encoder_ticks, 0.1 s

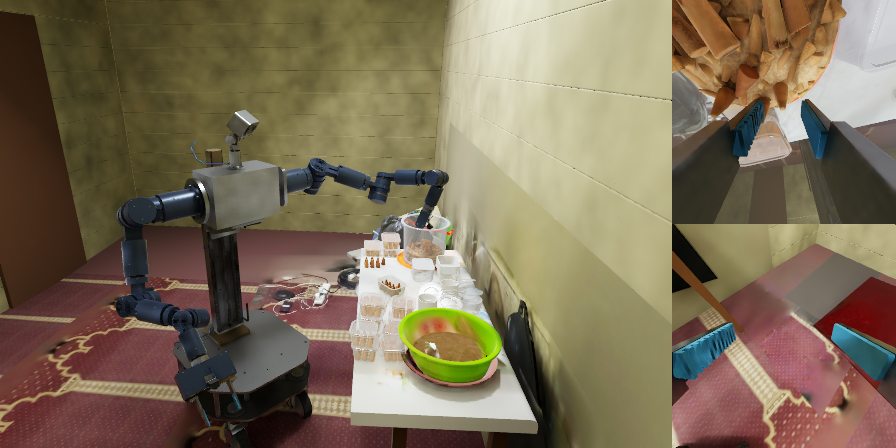R joints 112 -80 61 77 -6 -51 -143, 638 -421 -81, 74 -1 -68, -3 -100 -3, 92. L joints -148 -41 126 -52 -68 113 -22, 457 673 114, -23 -23 -95, 48 -87 10, 35. Torso joints 505. Base. Head 36 38. Camera 1603 -857 872, -70 63 -34, 67 74 0
3324,1141,2737,2930,1984,1470,420,92,370,1579,3480,1454,1272,3330,1799,35,505,0,0,2048,2457,2479

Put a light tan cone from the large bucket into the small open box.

3324,1141,2737,2930,1984,1470,420,92,384,1579,3479,1453,1272,3318,1802,34,505,0,0,2048,2456,2479
